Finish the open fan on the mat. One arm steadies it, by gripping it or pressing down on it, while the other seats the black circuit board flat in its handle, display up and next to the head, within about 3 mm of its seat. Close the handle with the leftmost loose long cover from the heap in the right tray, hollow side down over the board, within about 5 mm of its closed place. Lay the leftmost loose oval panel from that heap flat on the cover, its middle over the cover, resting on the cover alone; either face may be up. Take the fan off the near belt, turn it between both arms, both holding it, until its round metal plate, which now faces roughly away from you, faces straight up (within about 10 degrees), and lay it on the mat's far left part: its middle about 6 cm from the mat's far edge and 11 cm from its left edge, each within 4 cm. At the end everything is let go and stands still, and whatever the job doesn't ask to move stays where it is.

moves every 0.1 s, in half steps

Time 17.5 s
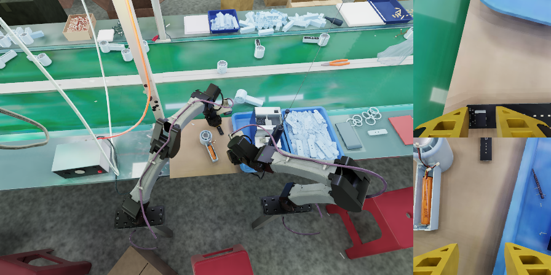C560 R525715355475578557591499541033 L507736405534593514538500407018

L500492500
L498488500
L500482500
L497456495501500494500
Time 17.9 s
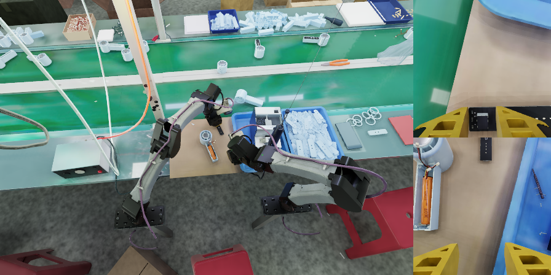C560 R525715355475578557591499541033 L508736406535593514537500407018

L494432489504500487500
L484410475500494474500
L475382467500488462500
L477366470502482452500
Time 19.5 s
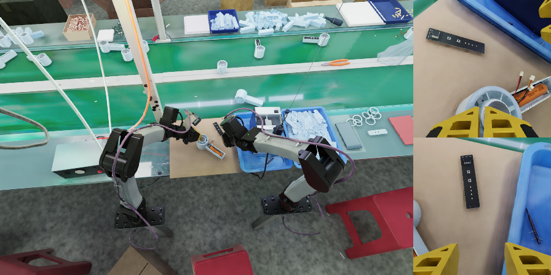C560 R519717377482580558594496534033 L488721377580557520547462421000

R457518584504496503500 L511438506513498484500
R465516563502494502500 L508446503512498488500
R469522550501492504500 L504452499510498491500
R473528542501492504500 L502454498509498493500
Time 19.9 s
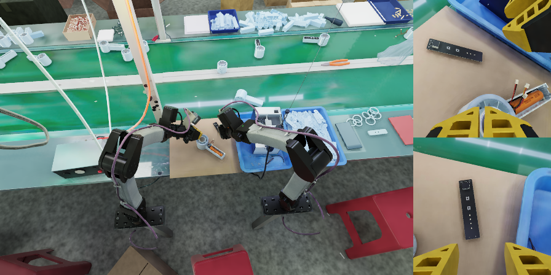C560 R516718386482579559594496534033 L489718378582554522546462420000

R473532540501492504500 L504458501507500493500
R474532536501492504500 L502472500505500495500
R474526532501494506500 L502492498
R477522531503494507500
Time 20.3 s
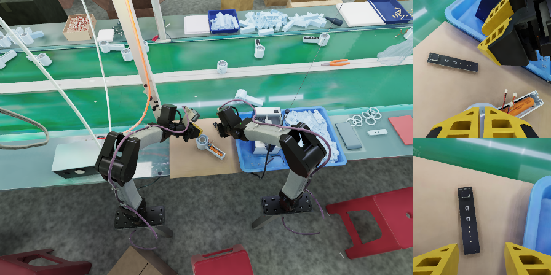C560 R514721390481579558594497535033 L489713378583550524545463419000

R479522529503494507500 L498504498
R479522527501494504500 L498504500
R479524527501494504500
R480522525501494504500
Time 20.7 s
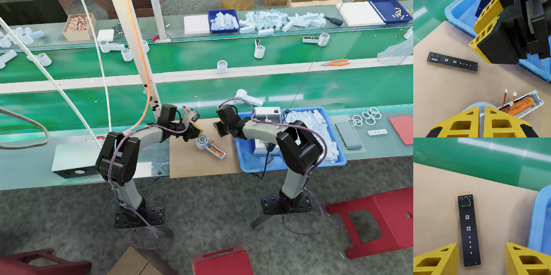C560 R513723393480579559593497536033 L489713378583550524545463419000

R483520517501494504500
R486518514
R486516512
R486516512
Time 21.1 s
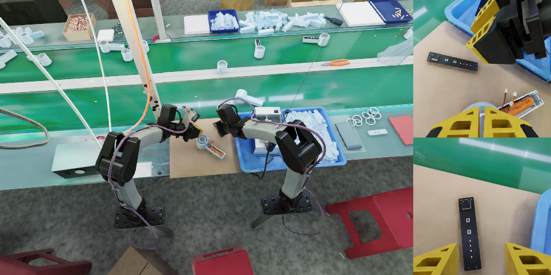C560 R513723394479578559593498536033 L489713378583550524545463419000

R488518510
R490514509
R493508505
R495502503
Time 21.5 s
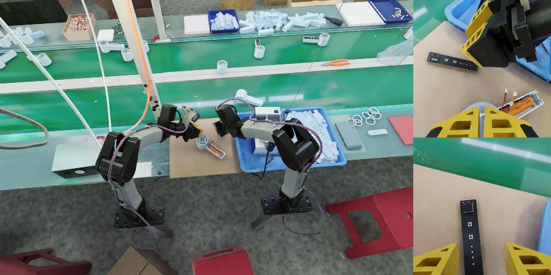C560 R512725395477578558593499538033 L489713378583550524545463419000

hold
hold
hold
hold
R494518501498496500500
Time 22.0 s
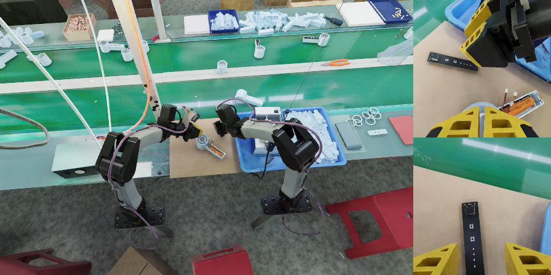C560 R511725395477578559592499538033 L489713378583550524545463419000

R488534502498490500500
R481546503500486500500
R479548503500484500500
R484540499502488500500
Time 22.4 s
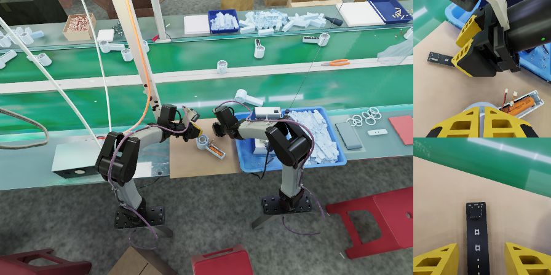C560 R508731396474578556590499543033 L489713378583550524545463419000

R492534497500492500500
R499528494
R504526490
R508526489
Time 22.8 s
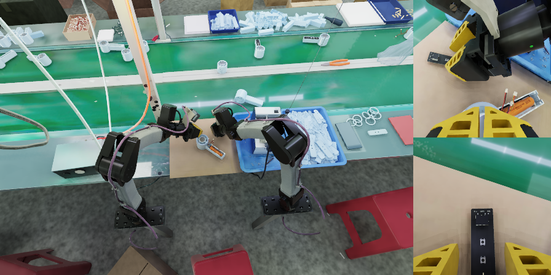C560 R506733397471577557589500546033 L489713378583550524545463419000

R510526488
R513524486
R513524484
R513524484
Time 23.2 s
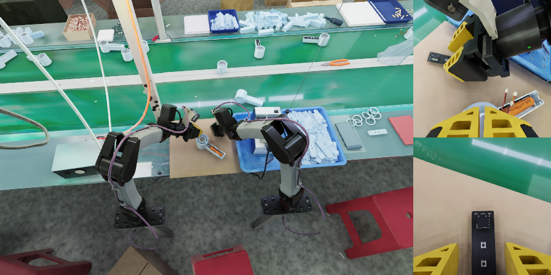C560 R506734397471576557589500546033 L489713378583550524545463419000

R513524482495500495500
R511520486
R506510491
R503504496500500500478
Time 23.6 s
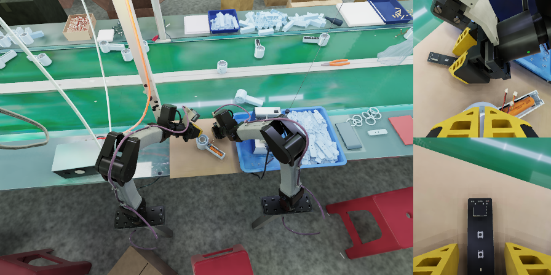C560 R508736396472578556589499546028 L489713378583550524545463419000

R503502496500500500478
R500500498500500500488
R500500498500500500492
R500500498500500500492
R500500498500500500492
R500496498 L483506481496500512500
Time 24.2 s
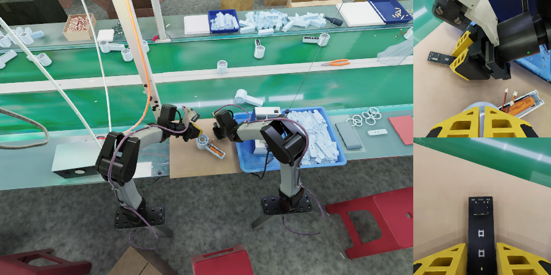C560 R508737396472578556589499546020 L489714378583551523545463419000

R500492498 L464510461494500521500
R500488498 L465506466495500519500
R500484498 L475494478500498512500
R503456492500496500490 L487488492505498507500
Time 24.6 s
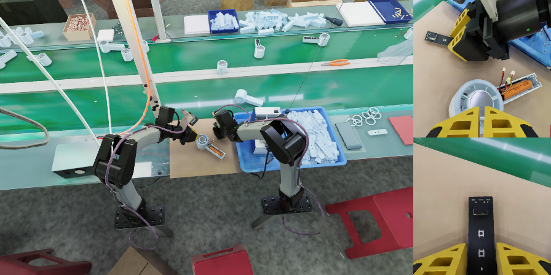C560 R508737396472578556589499546020 L485716374580557520547463420000

R506428487500492500490 L492492497505498505500
R509402481500490500490 L494490499505498505500
R509382481502488502490 L496486499506498503500
R511382469502484502490 L498486502
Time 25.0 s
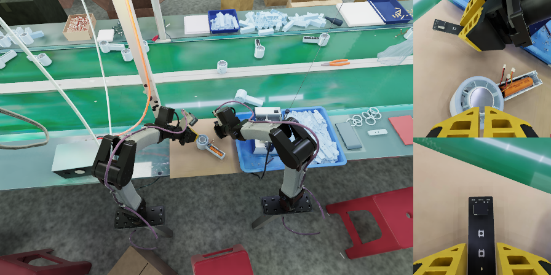C560 R509727392470578554587499550019 L485715373579558521548464420000

R511390457502480500490 L498490500
R508414463500482500490
R505442444500478500490
R505470422498474500490
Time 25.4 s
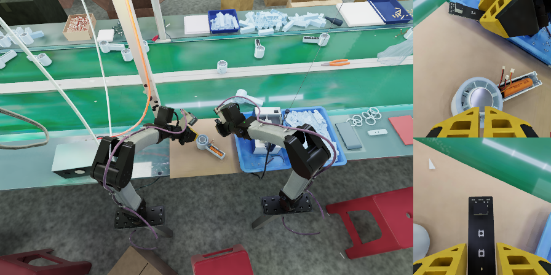C560 R511718387465578552582499557019 L484715373578558522549465420000

R506484402498470498490
R501480423500476500490
R494474426502476502490
R497476424501474504490
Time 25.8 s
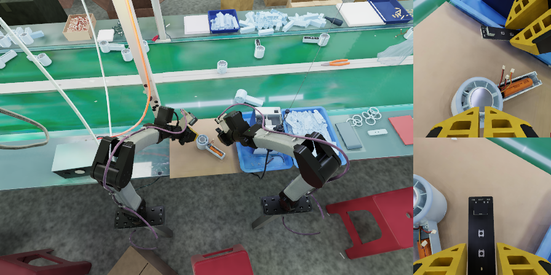C560 R512718377461579548576499565019 L484715373578558522549465420000

R498480404502470502490
R496476428503476505490
R493480432503476505490
R495486434502478502490
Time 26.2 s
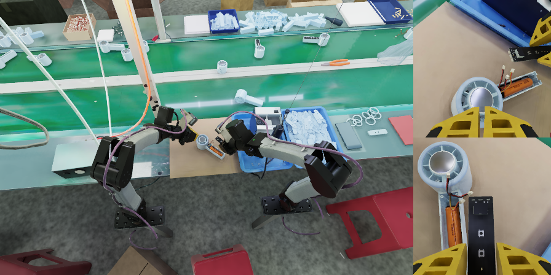C560 R513719364455579542567499574019 L484715373578558522549465420000

R494490430502476502490
R490482450501482504490
R488486478501488504490
R484494497501494504490
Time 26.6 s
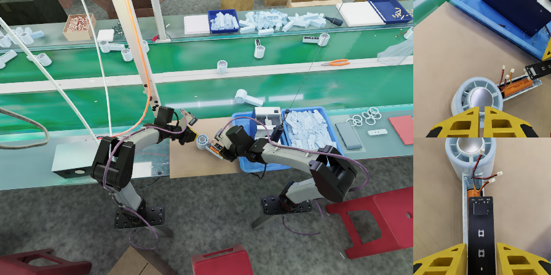C560 R512719358452579538562499579020 L484715373578558522549465420000

R479502503501494504490
R477506506
R476504508503496505490
R479494507503496507490
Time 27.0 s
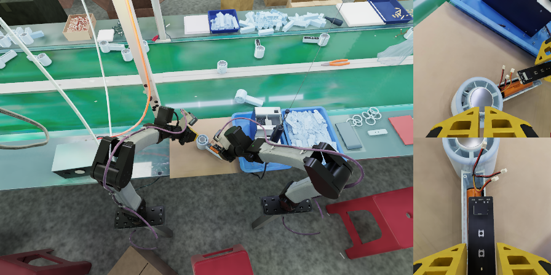C560 R511723359453580537561499579020 L484715373578558522549465420000

R476492508505496507490
R476494508503496507490
R476496510503498505490
R476494510503498505490
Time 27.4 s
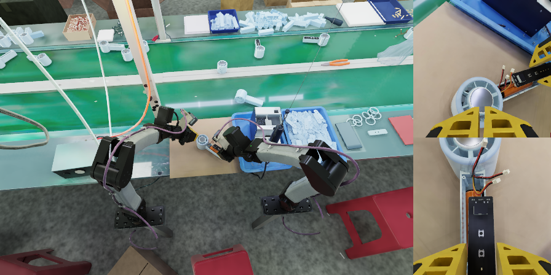C560 R510725359453580537561499579020 L484715373578558522549465420000

R476488508505498507490
R476480508505498507490
R478476509507498509490
R481478507505498507490
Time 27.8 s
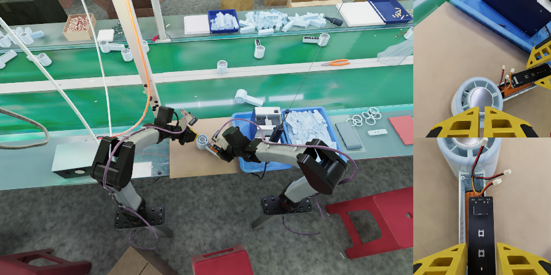C560 R510725360453580537561499579020 L484715373578558522549465420000

R481478507505498507490
R481480505505498507490
R483480505505498507490
R485482506503498505490
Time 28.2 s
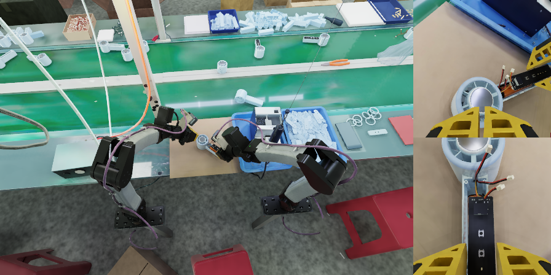C560 R509725360452579538560499580020 L484715373578558522549465420000

R489484506
R491488505
R498496500
hold
